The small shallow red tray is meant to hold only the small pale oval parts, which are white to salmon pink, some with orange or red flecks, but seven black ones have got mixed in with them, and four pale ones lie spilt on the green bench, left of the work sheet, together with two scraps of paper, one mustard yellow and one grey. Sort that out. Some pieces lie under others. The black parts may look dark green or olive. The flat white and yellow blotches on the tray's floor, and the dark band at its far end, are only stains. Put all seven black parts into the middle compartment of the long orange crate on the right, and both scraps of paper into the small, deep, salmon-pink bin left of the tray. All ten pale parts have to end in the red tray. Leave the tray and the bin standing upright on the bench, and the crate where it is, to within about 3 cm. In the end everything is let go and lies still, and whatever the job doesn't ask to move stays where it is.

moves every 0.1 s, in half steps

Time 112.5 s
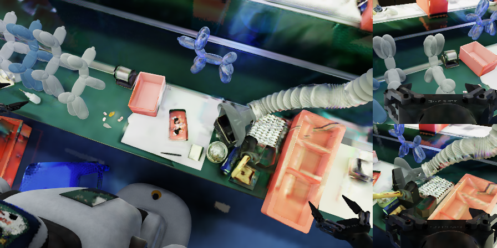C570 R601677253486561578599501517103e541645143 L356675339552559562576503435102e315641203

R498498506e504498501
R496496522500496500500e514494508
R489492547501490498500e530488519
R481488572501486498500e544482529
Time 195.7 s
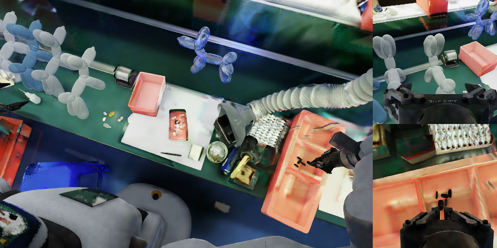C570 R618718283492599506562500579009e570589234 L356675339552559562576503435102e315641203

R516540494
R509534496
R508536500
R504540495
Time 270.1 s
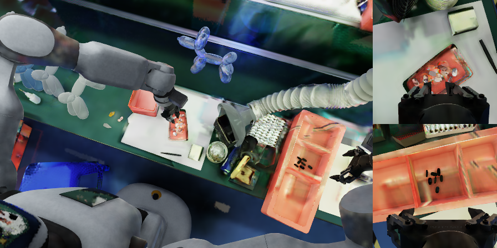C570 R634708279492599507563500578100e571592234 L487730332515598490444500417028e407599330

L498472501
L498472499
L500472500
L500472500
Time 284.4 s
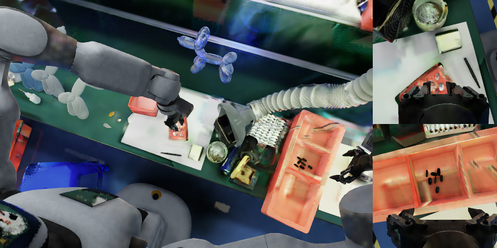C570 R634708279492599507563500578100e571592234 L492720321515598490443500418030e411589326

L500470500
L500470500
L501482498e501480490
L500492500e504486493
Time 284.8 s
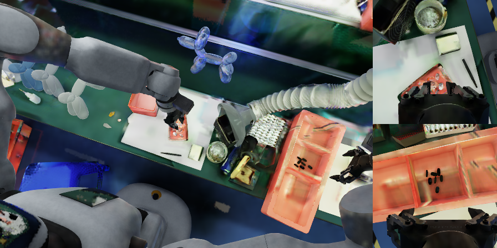C570 R634708279492599507563500578100e571592234 L492716321515598490444500417030e410586325

hold
hold
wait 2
L482502511501498502500e492492498
L430506542506488508500e470474496
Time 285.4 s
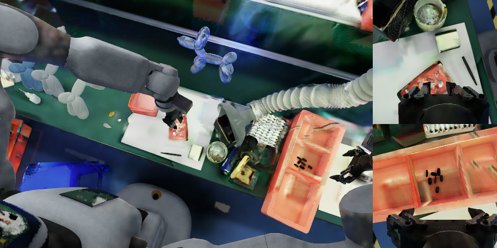C570 R634708279492599507563500578100e571592234 L491716321514598490444500417030e410585324

L360506574509476511500e437450488
L302504586510468515500e412436481
L273502572508462517500e400434471
L274498541504458516500e397440466
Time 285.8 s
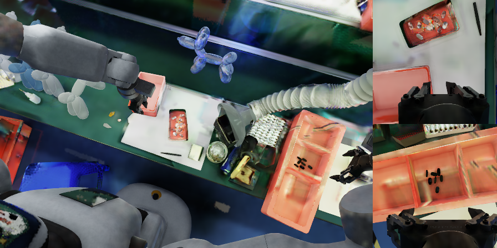C570 R634708279492599507563500578100e571592234 L449716339505600500467502405030e392572319

L297496510501460513500e405450462
L346498487498468506500e424464468
L410500480498480501500e452480478
L464500488498492501500e479494492
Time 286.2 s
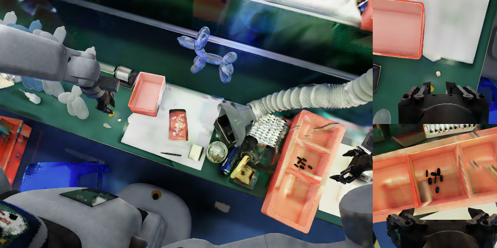C570 R634708279492599507563500578100e571592234 L422716338501600501486501401030e378565314

L495500496
hold
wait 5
L500510500500500500495
L498522499500500500495
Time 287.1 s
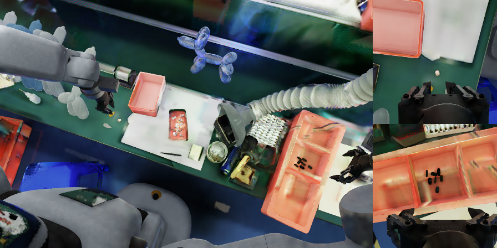C570 R634708279492599507563500578100e571592234 L422717338500600500487500401028e378566314

L498526499500500500493e540500505
L500526500e547498503
L494526505
L495528503
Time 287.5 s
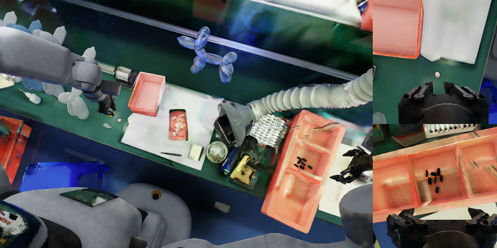C570 R634708279492599507563500578100e571592234 L422723338501600500487500401023e384567316

L498526501
L498526501
L498526501e520514510
L498526501e520514510
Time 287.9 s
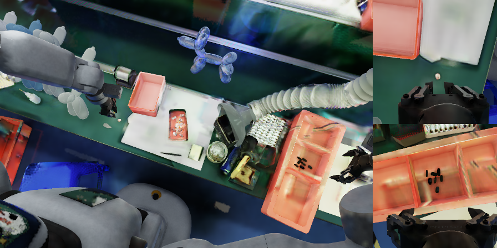C570 R634708279492599507563500578100e571592234 L422728338501600500487500401023e386571319

L498526501
L498528501
L498526501
L498526501
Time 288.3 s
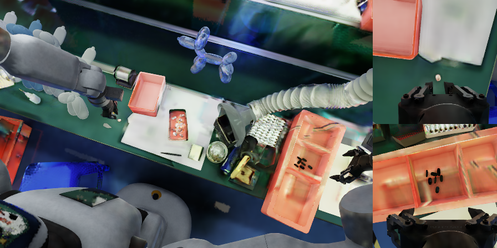C570 R634708279492599507563500578100e571592234 L421733338501600500487500401023e388575321

L499526502
L499526502
L499526502
L499526502
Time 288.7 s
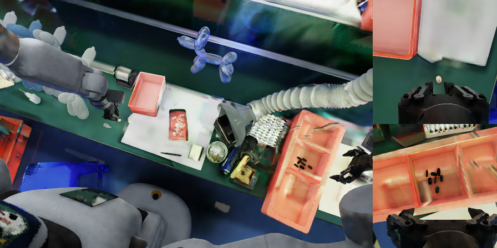C570 R634708279492599507563500578100e571592234 L421739338500600500487500401023e389579324

L502522501
L502518501
L504510501500500500495
L503504503500500500495
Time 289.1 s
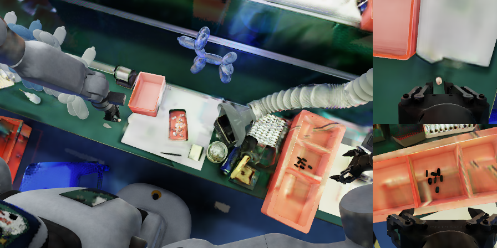C570 R634708279492599507563500578100e571592234 L420742338500600500487500401020e390582325

L503500503501500498493e493502502
L502500499500500500493e493502502
L501500498500500500493
L502500499500500500494
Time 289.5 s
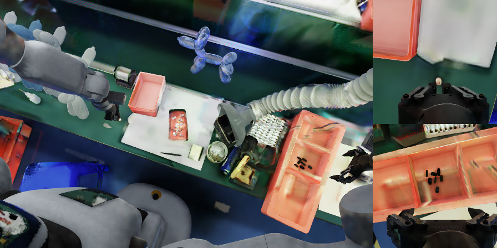C570 R634708279492599507563500578100e571592234 L421742338501600500487500401011e389582325

L500500500500500500495
L500500500500500500495
L500500500500500500495
L500500500500500500495
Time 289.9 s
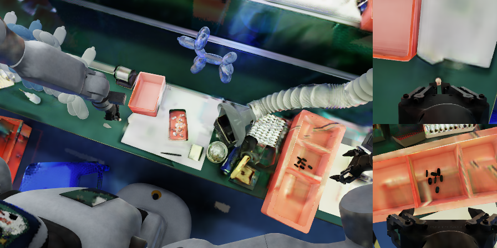C570 R634708279492599507563500578100e571592234 L421742338501600500487500401010e389581325

L500488500500500500506
L500476500
L499470502
L498472499
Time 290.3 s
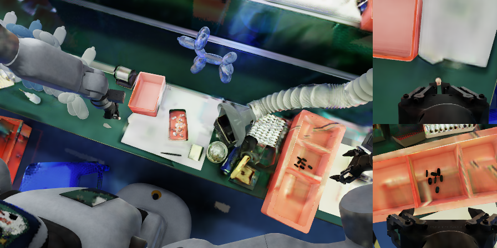C570 R634708279492599507563500578100e571592234 L421737339501600500487500401010e388578324

L496472499500502500500
L494472498500504500500
L494472498500508500500
L496472499500510500500
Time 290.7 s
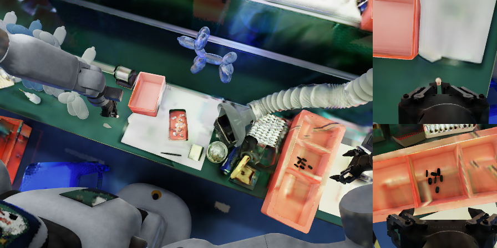C570 R634708279492599507563500578100e571592234 L421732339501600500482501402010e387573321

L496472499500512500500
L496472499500512500500
L496472499500512500500
L496472499499512502500
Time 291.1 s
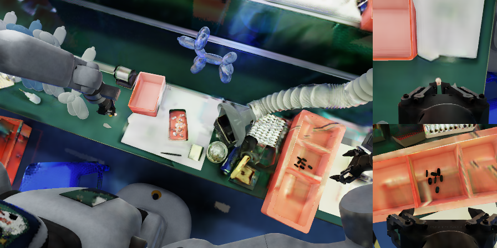C570 R634708279492599507563500578100e571592234 L420726339501600500474501404010e386569317

L494472498499512502500
L496472501500514500500e479484486
L496474501500512500500e475486486
L499472498498510499500
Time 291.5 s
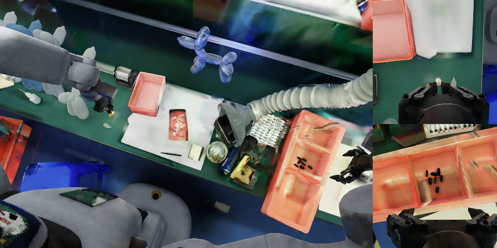C570 R634708279492599507563500578100e571592234 L419720339500600500465500407010e383565314

L501470498498512499500
L498472499501512498500
L496472501500512500500
L495472496500512500500
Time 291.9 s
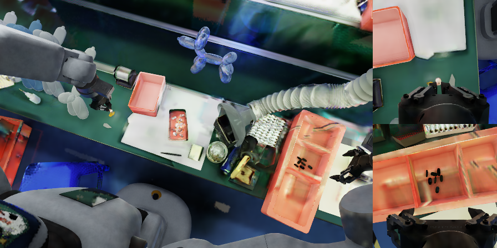C570 R634708279492599507563500578100e571592234 L419715338501600500457500410010e382562311

L498484501500508500500e486492492
L497496497e490502499
hold
hold
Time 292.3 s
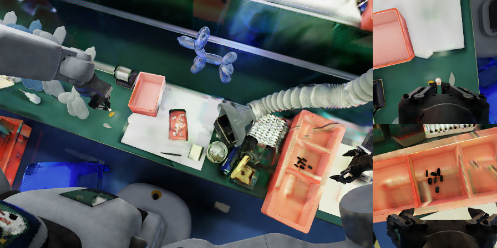C570 R634708279492599507563500578100e571592234 L419713339501600500454500411010e381561310

hold
L515500504e507504504
L560504517502502499500e526516518
L618508524506504495500e555532533
L673510513503504490500e576546541
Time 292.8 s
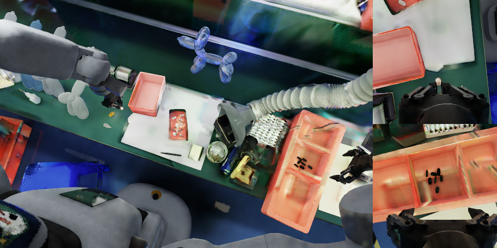C570 R634708279492599507563500578100e571592234 L436715341503600501453502412010e388566314

L707512491498502487500e585560543
L719510463492502483500e586568541
L706504443489500482500e576568532
L668498438487498486500e562558524
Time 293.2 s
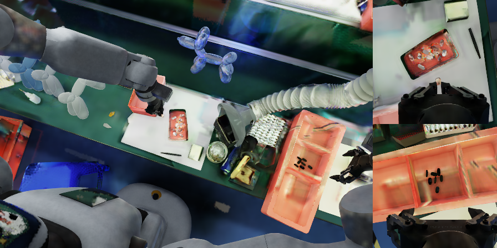C570 R634708279492599507563500578100e571592234 L477716332513599495453502412010e403578322

L604496457490498491500e538538513
L542496485497500495500e513514504
L508498500
hold
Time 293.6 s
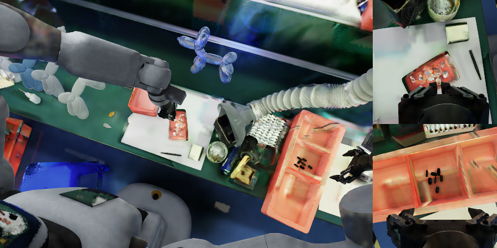C570 R634708279492599507563500578100e571592234 L486716328516598492453501412010e407582323

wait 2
L500512500
L500522500
L499528498
L499528502
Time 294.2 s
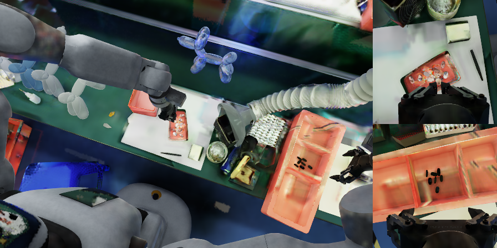C570 R634708279492599507563500578100e571592234 L486719328516598492453501412010e408584324

L499528502
L499528502
L499528502
L498528501
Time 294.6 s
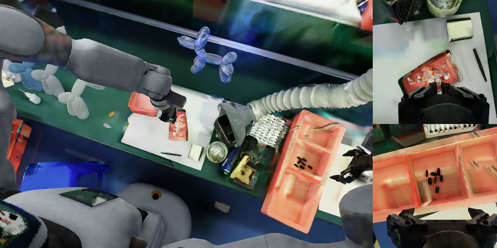C570 R634708279492599507563500578100e571592234 L486725328516598492453501412010e410588325

L498528501
L499528502
L500528500
L499528502e499530512
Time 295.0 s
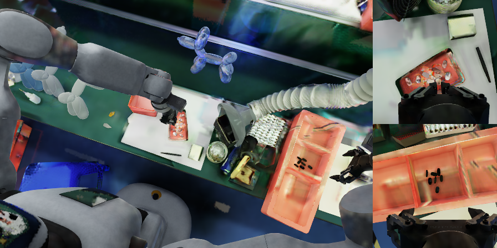C570 R634708279492599507563500578100e571592234 L486730328516598493453501412010e411591326

L499528502e497530512
L500526500
L501524502
L499524502
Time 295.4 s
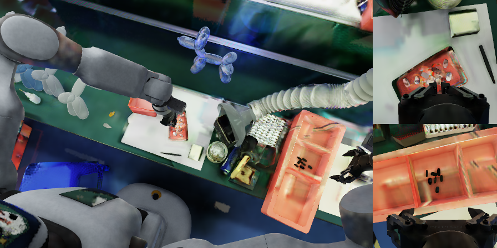C570 R634708279492599507563500578100e571592234 L486735328516598492453501412010e411596328

L499522502
L499518502
L499510502500500500514
L499504502500500500510e494510505
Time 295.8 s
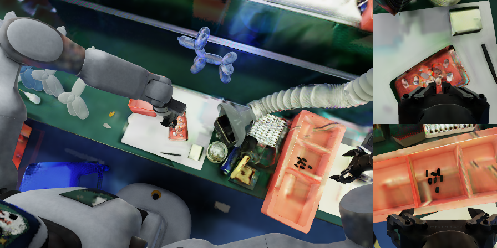C570 R634708279492599507563500578100e571592234 L486738328516598492453501412012e412598329

L499502502500500500506e494508505
hold
hold
hold
L500490500
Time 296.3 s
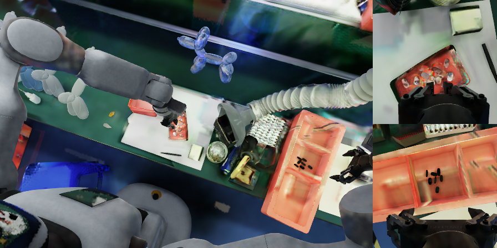C570 R634708279492599507563500578100e571592234 L486738328516598493453501412019e411599329

L500478500
L500470500500500500518
L500472500500500500518
L499474498500500500512
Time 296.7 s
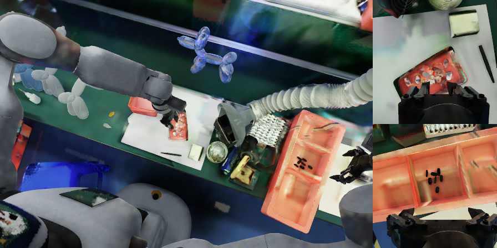C570 R634708279492599507563500578100e571592234 L486733328516598492453501412035e410595328

L501472498
L501472498
L500472500
L498472499
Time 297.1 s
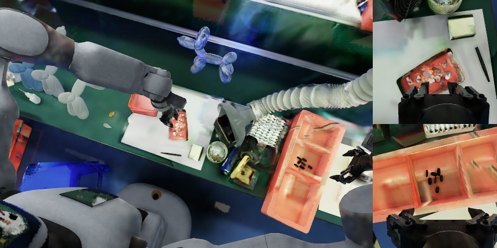C570 R634708279492599507563500578100e571592234 L486728328516598492453501412036e408592327

L500472500
L501472498
L501472498
L500472500
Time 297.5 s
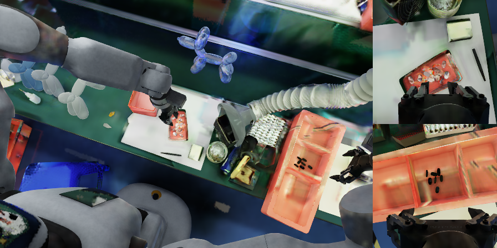C570 R634708279492599507563500578100e571592234 L486722328516598492453501412036e407588326

L498472499
L498472499e502472486
L501472498e504470485
L498484499
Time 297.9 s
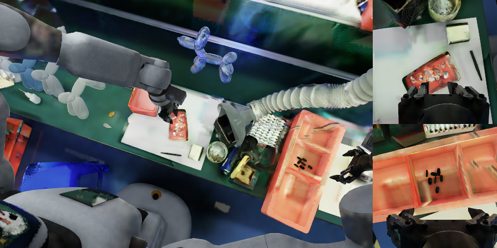C570 R634708279492599507563500578100e571592234 L486716328517598492454501411036e406583324

hold
L497502497
hold
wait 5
L475502516501500502500e487494501
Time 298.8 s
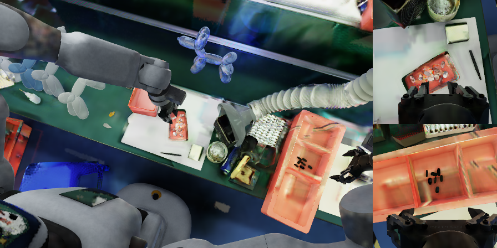C570 R634708279492599507563500578100e571592234 L486716328516598492453501412036e406582324

L403502553510500509500e451478498
L316502588516498515500e400458492
L252500578515496519500e362450481
L230504534509496519500e343454467
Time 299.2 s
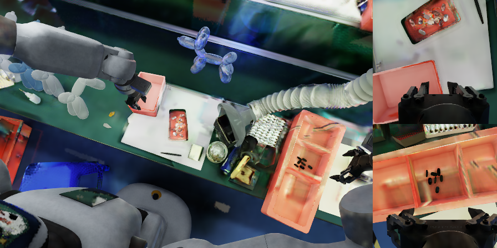C570 R634708279492599507563500578100e571592234 L446716344505600504454505412036e385575321

L250510480501498513500e340468456
L298514435494500507500e356482452
L361516418491502502500e386496457
L427512435492502500500e431502472
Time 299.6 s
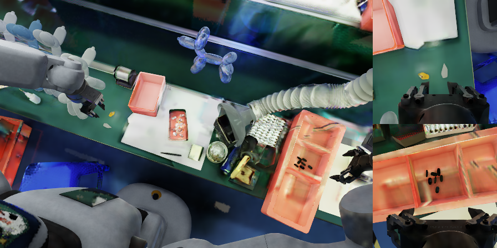C570 R634708279492599507563500578100e571592234 L409718334500600501453501412036e359571312

L475504470e472502488
L497500495
hold
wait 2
L502512501501500498492
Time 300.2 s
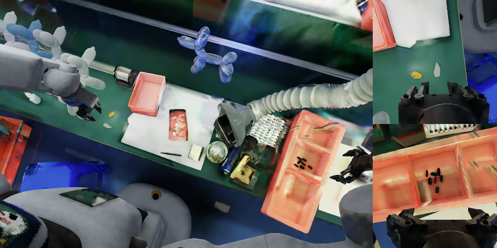C570 R634708279492599507563500578100e571592234 L407719332500600499453500412036e356571311

L502522499501500498492
L502528499500500500495
L502526501e533502516
L501526502e537498515
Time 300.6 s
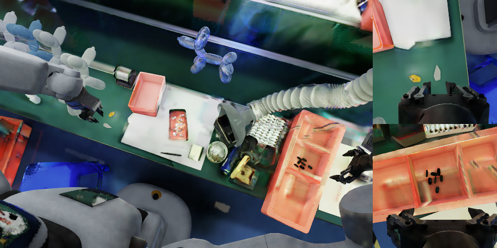C570 R634708279492599507563500578100e571592234 L407724332501600499453500412029e359573314

L498526501
L498528501
L499528502
L501526502
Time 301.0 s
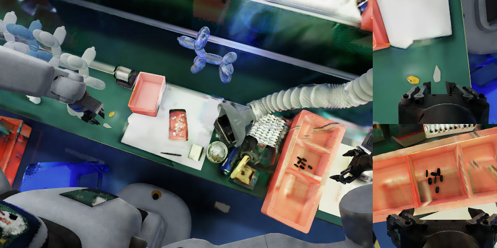C570 R634708279492599507563500578100e571592234 L407730331501600499453500412029e362576318

L504524501e529506515
L503516503e531498509
L498516501
L498518501
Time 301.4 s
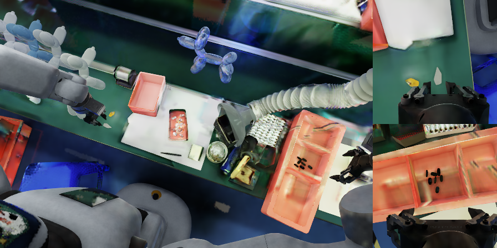C570 R634708279492599507563500578100e571592234 L407733331501600500453500412029e366577320

L500518500
L501510502
L503508503
L503512503e521500506
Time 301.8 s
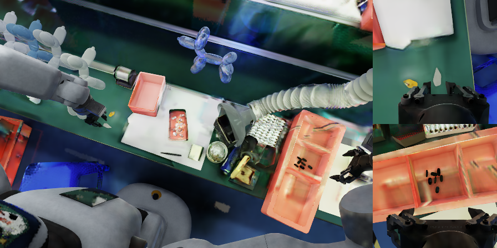C570 R634708279492599507563500578100e571592234 L407736331501600499453500412029e367579321

L501514502e523502507
L497512503
L499508502
L499508502
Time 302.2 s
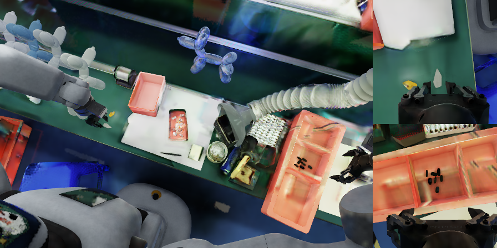C570 R634708279492599507563500578100e571592234 L407738331501600499453500412029e370580322

L501510502
L501510502
L503510503
L503510503
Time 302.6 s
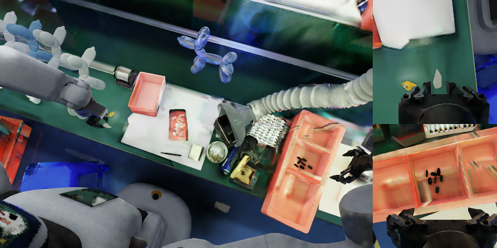C570 R634708279492599507563500578100e571592234 L407740331501600499453500412029e371582323

L503508503
L503508503e515500504
L503508503e517502505
L498510501
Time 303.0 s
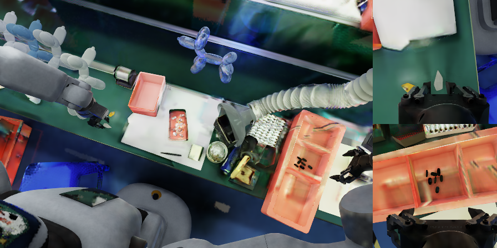C570 R634708279492599507563500578100e571592234 L408742331501600500453500412029e372582324

L498510501
L499506502
L499506502
L499506502
L499504502
L499504502
L499506502
L499506502
L499504502
L499504502
L499506502
L499506502
L499504502
L499504502
L499506502
L499506502
L499506502500500500495
L499506502500500500495
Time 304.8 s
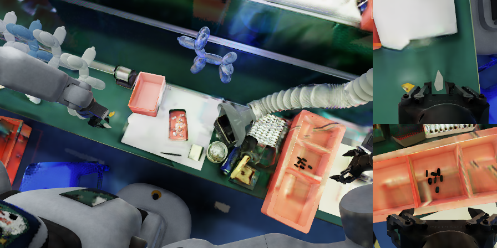C570 R634708279492599507563500578100e571592234 L408742332501600500453500412025e373583324

L498506499500500500495
L497506497500500500495
L497506497500500500495
L497506495499500502495
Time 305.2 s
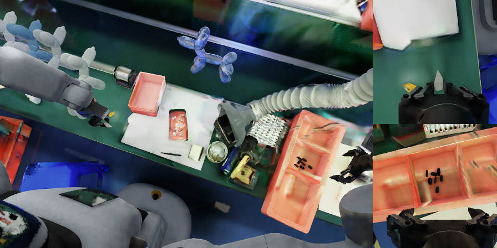C570 R634708279492599507563500578100e571592234 L408742332501600500453501412019e373583324

L495502496499500502495
L495500496499500502495
L495502494499500502495
L497502497500500500495
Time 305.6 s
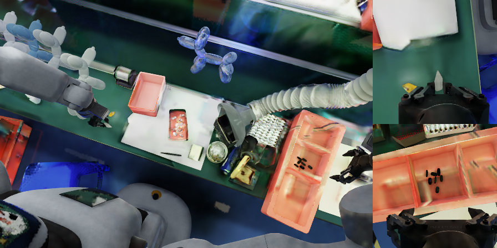C570 R634708279492599507563500578100e571592234 L408742332501600500453501412016e373582324

L497502497500500500495
L497490497500500500508
L497478497
L499470502
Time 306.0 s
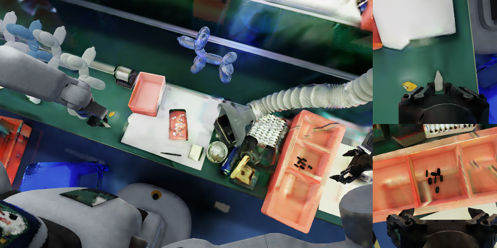C570 R634708279492599507563500578100e571592234 L407740331501600500453501412016e372581323

L499472502
L500472500
L500472500
L500472500
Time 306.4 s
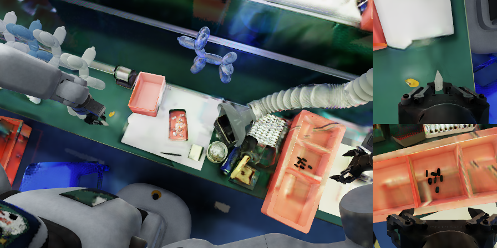C570 R634708279492599507563500578100e571592234 L407734332501600500453501412016e370576320

L500472500
L498472501
L498472501
L498472501500502500500
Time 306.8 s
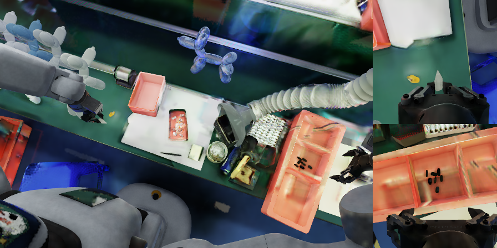C570 R634708279492599507563500578100e571592234 L407728332501600500453500412016e369571316

L499472502
L499472504
L499472502
L498472501
